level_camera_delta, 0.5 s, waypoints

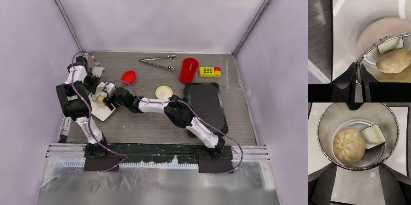R -262 915 500, -83 37 42, 45 -1 89, 65. L -359 904 550, 9 97 22, 90 2 -44, 4. Camera 981, 1 88 47, 100 -1 0

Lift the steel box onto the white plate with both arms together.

R495499497500500502522 L500507494498500499540
